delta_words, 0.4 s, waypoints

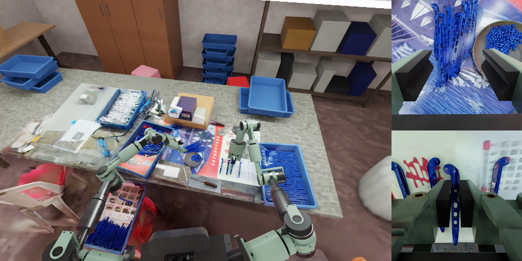R 224 1148 712, -6 100 -8, 95 3 -30, 8. L -114 1105 809, 52 81 28, 43 4 -90, 54. Camera 1181, -2 76 66, 100 3 0

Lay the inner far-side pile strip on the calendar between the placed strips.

R right 8 down 2 away 1 tipnear 1 ccw 3 tipright 1 close 8 L left 3 down 1 away 2 tipaway 0 open 1
